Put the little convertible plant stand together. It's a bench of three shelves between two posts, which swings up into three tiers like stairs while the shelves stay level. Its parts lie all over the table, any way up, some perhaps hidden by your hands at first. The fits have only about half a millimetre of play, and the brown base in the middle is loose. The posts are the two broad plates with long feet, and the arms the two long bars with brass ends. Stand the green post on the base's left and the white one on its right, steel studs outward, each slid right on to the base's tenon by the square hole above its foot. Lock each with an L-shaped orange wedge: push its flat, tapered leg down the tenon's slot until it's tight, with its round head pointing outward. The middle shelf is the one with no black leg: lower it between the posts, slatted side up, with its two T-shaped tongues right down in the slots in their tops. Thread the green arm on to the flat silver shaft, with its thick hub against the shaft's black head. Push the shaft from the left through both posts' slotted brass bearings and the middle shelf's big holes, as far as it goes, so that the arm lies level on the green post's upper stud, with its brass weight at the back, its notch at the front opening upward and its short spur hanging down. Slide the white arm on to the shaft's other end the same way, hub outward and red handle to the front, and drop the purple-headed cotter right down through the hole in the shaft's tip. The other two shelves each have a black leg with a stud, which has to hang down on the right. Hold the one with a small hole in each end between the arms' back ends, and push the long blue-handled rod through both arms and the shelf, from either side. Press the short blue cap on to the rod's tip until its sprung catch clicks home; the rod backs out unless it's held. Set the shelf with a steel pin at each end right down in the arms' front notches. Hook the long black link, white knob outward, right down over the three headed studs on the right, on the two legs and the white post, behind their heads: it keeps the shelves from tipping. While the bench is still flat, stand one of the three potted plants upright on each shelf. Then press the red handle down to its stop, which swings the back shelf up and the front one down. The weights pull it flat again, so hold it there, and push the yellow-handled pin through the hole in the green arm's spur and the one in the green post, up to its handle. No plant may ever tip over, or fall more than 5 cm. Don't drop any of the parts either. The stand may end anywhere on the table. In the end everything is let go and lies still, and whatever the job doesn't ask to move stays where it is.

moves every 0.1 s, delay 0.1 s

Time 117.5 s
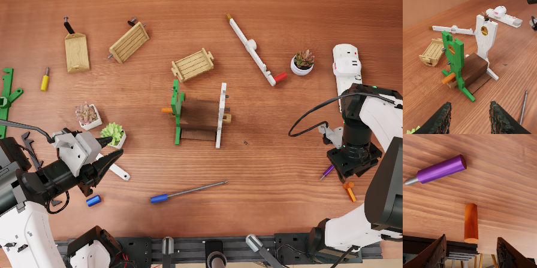C573 R589711284518586453593500536039 L454662295571540558563501423028

R501504497
R501505496
R502506495
R502505495
R502505496
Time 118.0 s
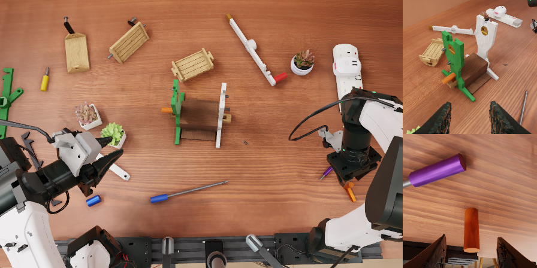C573 R589713283518587453593500536039 L454662295571540558563501423028

R502506496
R501507495
R501506495
R501506495
R502507496
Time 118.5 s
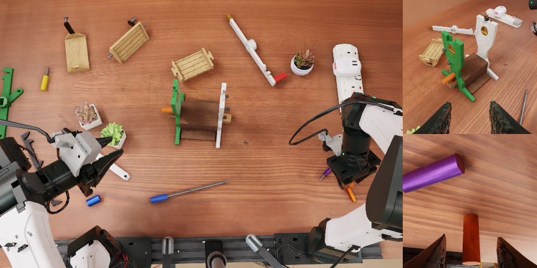C573 R590716281518587454593500536039 L454662295571540558563501423028

R501504496
R500502497
hold
hold
hold
R500500500499499500461
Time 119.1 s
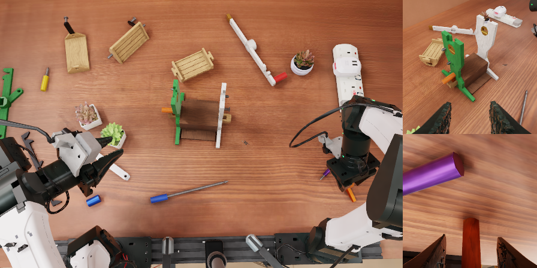C573 R590717280518586453593501537026 L454662295571540558563501423028

R500500500500500500461
R500500500500500500487
R500500500500500500490
R500500500500500500490
R500500500500500500490
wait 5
R500500501
R501490501
R501480501
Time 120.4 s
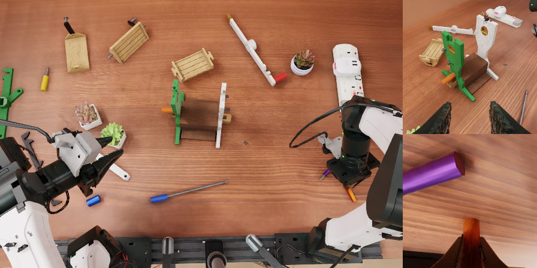C573 R590717280518586453593501537012 L454662295571540558563501423028

R501471502
R503466510505500498490
R504474513507500498490
R503484512507501498490
R502490508505501499490
